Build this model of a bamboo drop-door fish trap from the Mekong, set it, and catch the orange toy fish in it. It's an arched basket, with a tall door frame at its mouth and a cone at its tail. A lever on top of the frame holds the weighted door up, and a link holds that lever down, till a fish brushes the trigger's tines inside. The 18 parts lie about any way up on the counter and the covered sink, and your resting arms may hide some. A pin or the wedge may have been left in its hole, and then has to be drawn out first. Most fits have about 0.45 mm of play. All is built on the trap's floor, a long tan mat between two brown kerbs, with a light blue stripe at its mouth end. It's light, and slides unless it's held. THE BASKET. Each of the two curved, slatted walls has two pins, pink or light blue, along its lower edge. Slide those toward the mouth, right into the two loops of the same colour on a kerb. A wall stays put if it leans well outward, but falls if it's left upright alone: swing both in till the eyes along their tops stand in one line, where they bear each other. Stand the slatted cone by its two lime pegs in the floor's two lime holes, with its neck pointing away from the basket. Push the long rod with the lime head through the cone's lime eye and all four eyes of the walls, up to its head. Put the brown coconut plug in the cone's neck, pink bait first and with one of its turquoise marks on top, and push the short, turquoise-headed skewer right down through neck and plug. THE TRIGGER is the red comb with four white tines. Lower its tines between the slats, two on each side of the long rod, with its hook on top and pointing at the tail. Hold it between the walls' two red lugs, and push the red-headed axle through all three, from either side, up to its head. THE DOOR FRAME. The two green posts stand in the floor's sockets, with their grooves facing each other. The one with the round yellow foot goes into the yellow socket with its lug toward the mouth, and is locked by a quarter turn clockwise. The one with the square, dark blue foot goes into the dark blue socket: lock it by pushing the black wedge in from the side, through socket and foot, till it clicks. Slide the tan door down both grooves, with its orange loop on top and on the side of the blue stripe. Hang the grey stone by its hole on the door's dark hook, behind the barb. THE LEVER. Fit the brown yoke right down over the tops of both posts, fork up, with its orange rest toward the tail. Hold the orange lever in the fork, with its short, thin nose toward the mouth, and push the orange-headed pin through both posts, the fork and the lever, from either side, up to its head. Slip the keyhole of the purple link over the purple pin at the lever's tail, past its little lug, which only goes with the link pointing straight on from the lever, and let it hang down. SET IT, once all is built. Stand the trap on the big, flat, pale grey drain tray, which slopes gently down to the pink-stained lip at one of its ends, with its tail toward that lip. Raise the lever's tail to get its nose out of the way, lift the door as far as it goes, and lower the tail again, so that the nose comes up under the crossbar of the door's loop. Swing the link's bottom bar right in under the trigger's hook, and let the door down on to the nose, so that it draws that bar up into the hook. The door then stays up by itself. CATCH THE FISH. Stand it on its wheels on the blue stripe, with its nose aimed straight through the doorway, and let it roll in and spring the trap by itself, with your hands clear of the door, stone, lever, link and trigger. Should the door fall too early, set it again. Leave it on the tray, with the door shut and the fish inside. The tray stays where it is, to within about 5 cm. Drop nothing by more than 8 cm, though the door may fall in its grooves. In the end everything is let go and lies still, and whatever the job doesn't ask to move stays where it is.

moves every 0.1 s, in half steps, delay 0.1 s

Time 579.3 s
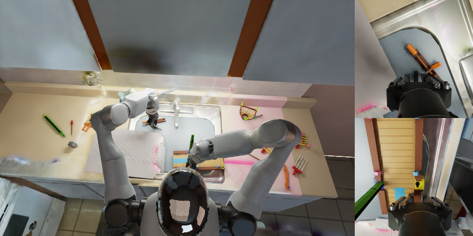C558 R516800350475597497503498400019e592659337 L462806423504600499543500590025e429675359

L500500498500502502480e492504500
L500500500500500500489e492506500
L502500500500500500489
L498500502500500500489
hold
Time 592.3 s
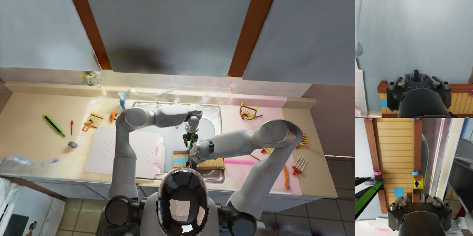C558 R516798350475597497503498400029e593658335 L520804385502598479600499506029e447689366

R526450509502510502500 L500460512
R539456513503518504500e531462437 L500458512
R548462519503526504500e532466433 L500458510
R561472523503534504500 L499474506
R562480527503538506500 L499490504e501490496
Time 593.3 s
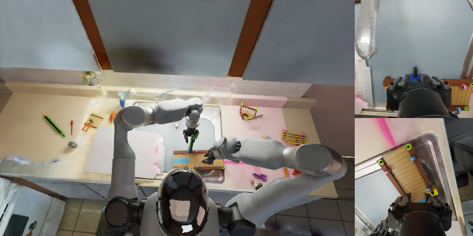C558 R541785359471594516454501411035e612650306 L520794387502598480600499506029e446684364

R564484525503538506500
R564486527505538507500
R564488525505540507500e515496448
R561492521505540505500e506492458
R565496518506538501500
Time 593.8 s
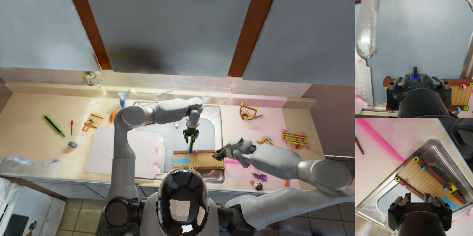C558 R557781366473592530426500433035e620652293 L520794387502598480600499506029e446683364

R561504511509538502500
R558510507509540502500
R558514503508538500500e509506482
R558512505508538500500e504504489
R558514503508538500500
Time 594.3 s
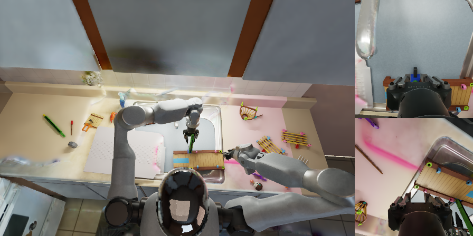C558 R573783369486589544407504463035e623653286 L520794387502598480600499506029e446683364

R558514503508538500500
R557516501508538500500
R558516503508538500500
R555518502506538501500
R555516502508538500500
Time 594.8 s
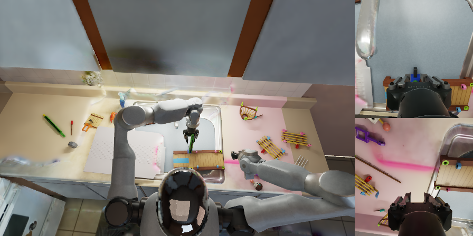C558 R588786371504584553400506498035e626657286 L520794387502598480600499506029e446683364

R558516503508538500500e510518520
R558518503508538500500e509520525
R560516505508538499500
R558518505508538500500
R558516507508538500500
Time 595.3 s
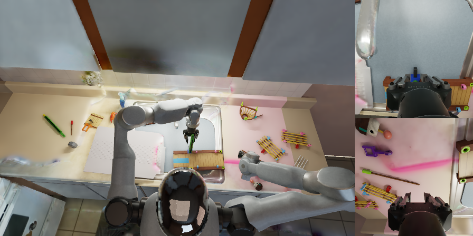C558 R603789372523580555406505533035e630663291 L520794387502598480600499506029e446683364

R560516507508538500500
R558516507508538500500
R554516506508536499500
R536510505506522499500
R527510505504516501500
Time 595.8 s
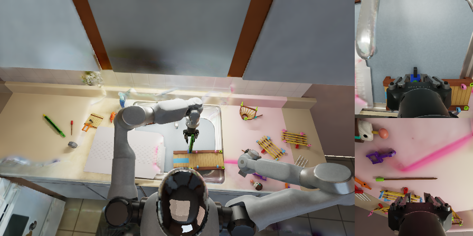C558 R617793373541576551421502561035e633670296 L520794387502598480600499506029e446683364

R529508505504518501500
R529506505504518499500
R525506503504516499500e518536497
R515504503502510500500e522538488
R511506502502508502500
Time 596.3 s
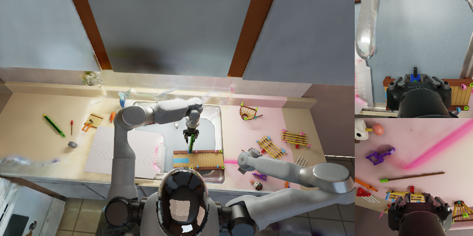C558 R623794374548574547430500572035e635675297 L520794387502598480600499506029e446683364

R511504504502508502500
R515504501502508500500
R515502503502508500500e515530491
R515504501502508500500e516536489
R511506502502508502500
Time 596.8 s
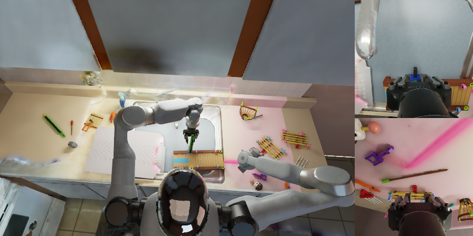C558 R626795374551573545435499576035e638680296 L520794387502598480600499506029e446683364

R504502501
hold
hold
hold
R514516508
R525532514
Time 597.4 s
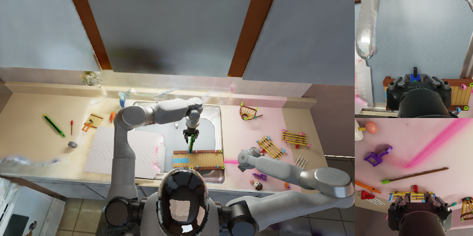C558 R627796375552573544437498578035e639683296 L520794387502598480600499506029e446683364

R532538516
R527532515e510532500
R523526514e511532496
R515520505
R512514508
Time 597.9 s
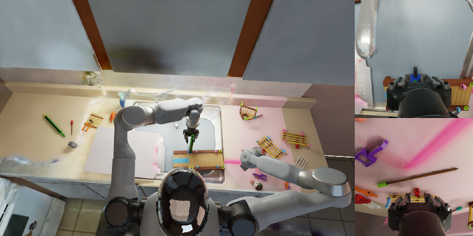C558 R633803378552573544437498578035e640689297 L520794387502598480600499506029e446683364

R510512508
R512512508e507520495
R509512506e507522493
R507508503
R505508503
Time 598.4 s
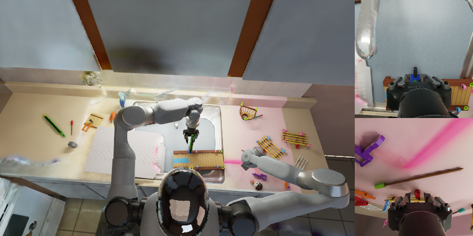C558 R635806380552573544437498578035e641692297 L520794387502598480600499506029e446683364

R507508507
R507510507e505516495
R503504506e505514495
hold
R502500500500500500465
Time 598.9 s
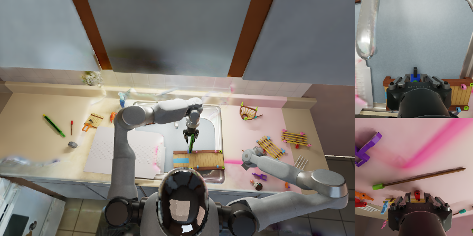C558 R636807381552573544437498578035e641694297 L520794387502598480600499506029e446683364

R502500500500500500465
R502500500500500500476
R500500500500500500484
R500500500500500500484
R500500500500500500484
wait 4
R500486500
R500472500
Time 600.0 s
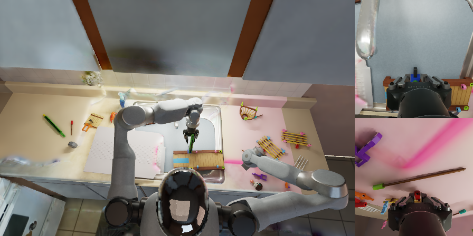C558 R637807381552573544437498578017e642694296 L520794387502598480600499506029e446683364

R498452502
R498442502
R497438505
R497442505
R496464503
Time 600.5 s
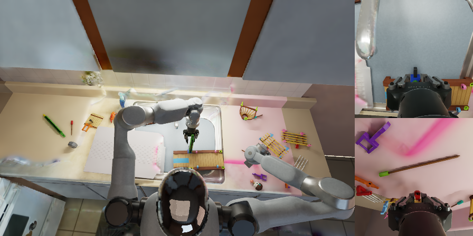C558 R637795380552573543437499578017e643694288 L520794387502598480600499506029e446683364

R496486503
Re499492504
hold
hold
hold
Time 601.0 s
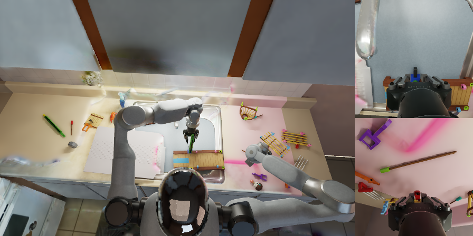C558 R637793380552573544437498578017e643693286 L520794387502598480600499506029e446683364

hold
hold
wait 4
R480492490493494503490 L494490503504492497508
R459484479485490507490 L487480507507482497508
R445474476481486510490 L479470508509476496506
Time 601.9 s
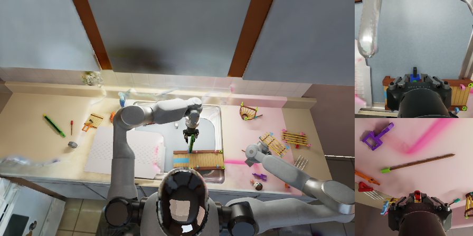C558 R634792379550576542435500576017e643692285 L520792388504598481599498510033e444682364

R440470475481484510490 L478470502509476494500
R452472483487488507490e493468495 L482476499505480495500
R452474481485486507490e488454502 L482478499506480497500e470464479
R447472476481484508490 L480474504509476496500e469458475
R447470479483484507490 L479472506509478496500
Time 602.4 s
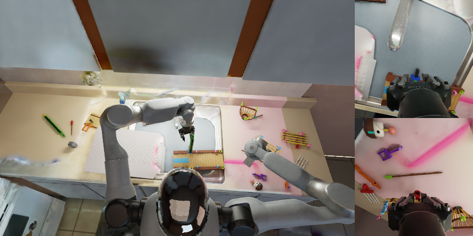C558 R620786372538586534426507567017e642686283 L516785390511599490595492531036e434674359

R447470479483484507490 L478474502507478495500
R442468474481484510490e476436511 L478472502507474495500
R447470478483486507490e470428514 L478472504507476497500
R453470478483484505490 L482472501509478496500e472466471
R444474474479482508490 L480470502509476494500e469464467
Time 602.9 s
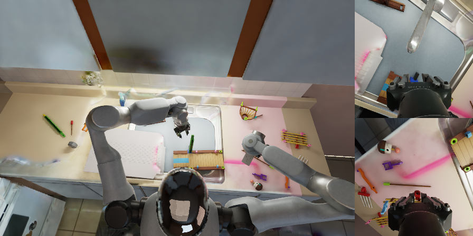C558 R605779365527594523417510554017e637674285 L511778392517599501585485550036e424667353

R450472481483486507490e468444514 L478472502507478497500
R450476481483486507490e461438520 L478474504507476497500
R447480476481482508490 L478472504509474494500
R453484478483484507490 L480474504509478494500
R449490479483486507490e467462529 L482476499507478495500
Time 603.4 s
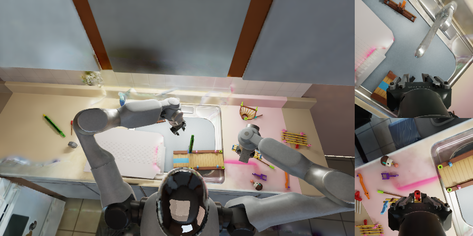C558 R591774358516598509409511540017e630663290 L506770395520597514571476566036e416661346

R442496474479484508490e461460540 L482474499507474495500e480476469
R451498479481484506490 L484478501506478497500e485478472
R449500477481486508490 L485484499504478497500
R440500473480484510490 L487488496501472494500
R449500477481484508490 L491488496501476494500
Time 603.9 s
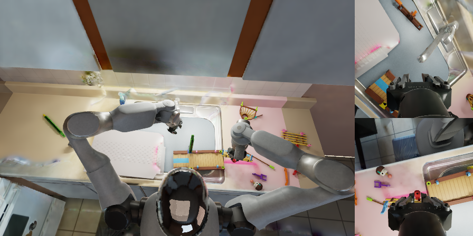C558 R577773350508599493404510525017e623656298 L502765395520595523554470579036e412658340

R449500477481484508490 L495494493499478494500e499484484
R440502473480484510490 L494498491497474493500e505480485
R449502477481486508490 L491500494497478496500
R449500477481486508490 L492502491495476497500
R440500475480482510490e482516554 L496502489493470493500
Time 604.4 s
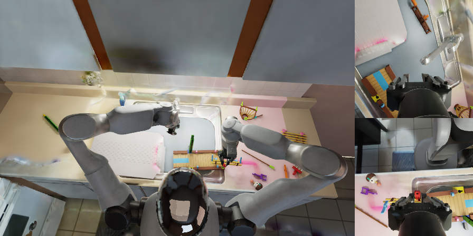C558 R563772343503597477401505510017e615654308 L500764394520595525533469589036e410655337

R454502480485486507490e496526545 L498502490495478495500e517470483
R460502483485490507490 L496502491495476495500e526458475
R455500480483488507490 L491498494495468495500
R473502489491492504490 L491502494495478497500
R492502500e512522512 L496502491495478495500e517474481
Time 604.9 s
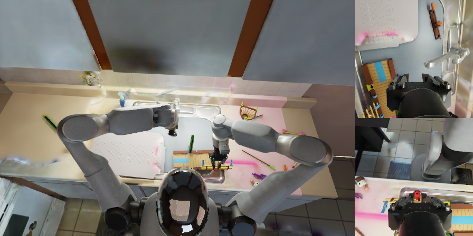C558 R552772338500593463400499499017e611656318 L499764392519595525508473596036e412651334

Re522526506 L498502488494468491500e524464475
L490500492495464493500
L490504488493464493500
L493502487492464491500e524470475
L495502485492464491500e540454466
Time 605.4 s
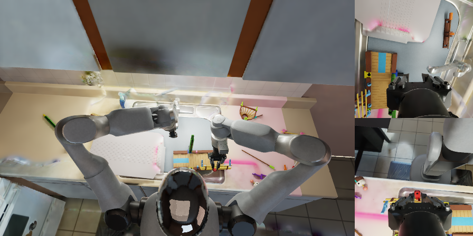C558 R551772338500593463400499498017e613659320 L498764389519595525477480595036e414647331

Re513516502 L488498492495464495500
Re513516502 L490502490495464493500
L491502487492464491500e543462467
L493502487492464491500e554456461
L488500492495464495500
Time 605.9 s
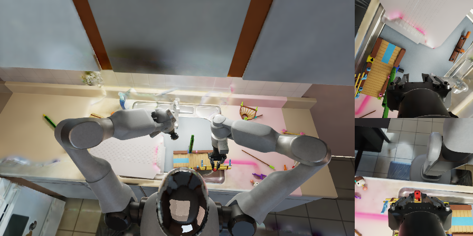C558 R551772338500593463400499498017e614661320 L497764386519595525445490583036e422639324

L490502490493464493500
L493502487492464491500
L494500489493464493500
L493502487493464493500
L494502489494464491500
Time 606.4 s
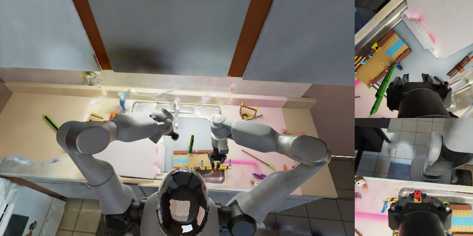C558 R551772338500593463400499498017e614661320 L496764384518595524420500560036e428634318

L491502487492464491500
Re506508501 L491502487493464493500e487502498
Re506508501 L495500495497480496500e482506503
L501502494
L501502496
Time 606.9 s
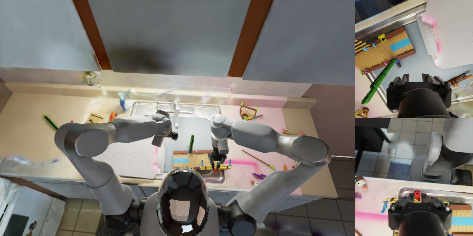C558 R551772338500593463400499498017e615662320 L494764382517595525407507537036e428633316

hold
L501500494495484497500
L500500490492468491500
L494500491494464491500e487502498
L492502489493464493500e478508502
L495502487492464491500
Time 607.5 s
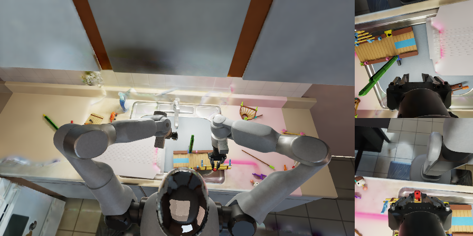C558 R551772338500593463400499498017e615662320 L494764380517595524402514516036e428632315

L498502488492464491500
L493500487492464491500
L494500489492464491500e482506499
L494502489492462491500e476508503
L497502486492464491500
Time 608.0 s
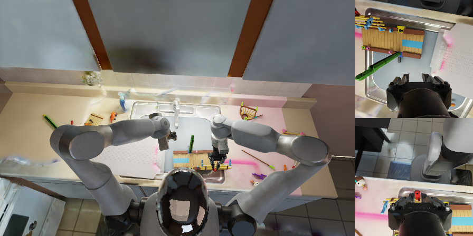C558 R551772338500593463400499498017e615662320 L493764378517596524404522481036e426633314

L495502487492464491500
L496500489492464491500
L494500489492464491500
L494500489492464491500
L493500487492464491500e482506499
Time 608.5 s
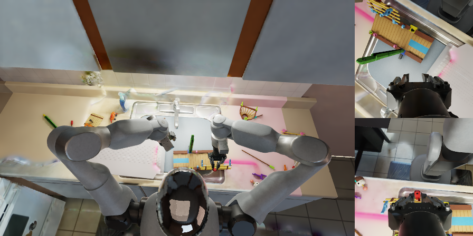C558 R551772338500593463400499498017e615662320 L492764375518596523419527448036e423633313

L494500489492464491500e482506499
L497500486492464491500
L498500488492464491500
L498500488494464491500
L496500491494464491500
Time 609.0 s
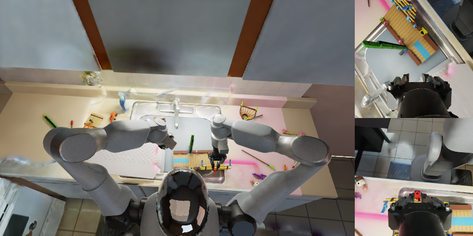C558 R551772338500593463400499498017e615662320 L490764372518596522443528422036e420634313

L496500489492464491500
L496498491492464491500
L498502488492466489500
L499506486491468487500e505492485
L505516481490476481500e498498490
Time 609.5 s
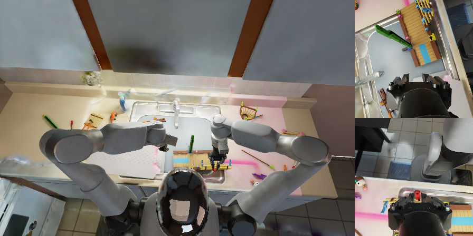C558 R551772338500593463400499498017e615662320 L490764369519596521475525407036e416635312

L506522480490482478500
L513536473486488470500
L520544468485494466500
L520548464485496464500
L522546463485498464500
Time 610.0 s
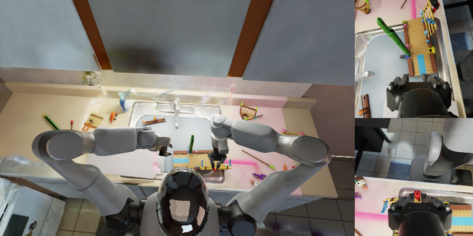C558 R551772338500593463400499498017e615662320 L494771364541590515492520402036e407642315

L522546463485496464500e444562535
L522546465485496462500
L520548466485496462500
L518548468485496462500
L521546472485496464500
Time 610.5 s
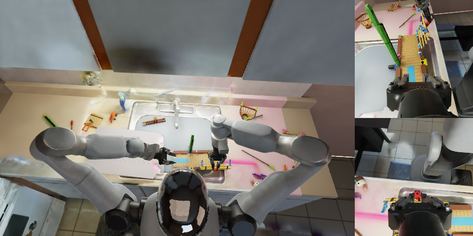C558 R551772338500593463400499498017e615662320 L500782356568573506499509400036e392660324

L518542476486496468500
L510528486492496479500
L511524492495496487500
L517520493495498487500e508532531
L517520493496500489500e510530531
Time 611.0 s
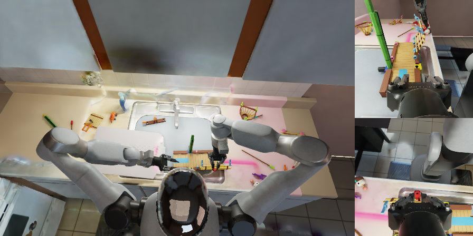C558 R551772338500593463400499498017e615662320 L504790351583556502502501400036e386676332

L512516498499500492500
L512512498
L512510500497500496500
L514508499
L512508500
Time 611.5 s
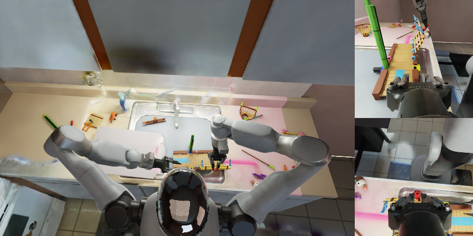C558 R551772338500593463400499498017e615662320 L508794349585552501502498400036e388681337

L512508500499500496500
L508504500
L502504502
hold
hold
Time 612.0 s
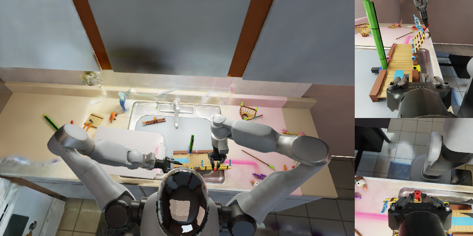C558 R551772338500593463400499498017e615662320 L509795349586550501502498400036e390684340

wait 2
L508504500
L515508501
L514508499
L506504501
L506506501
L511508502
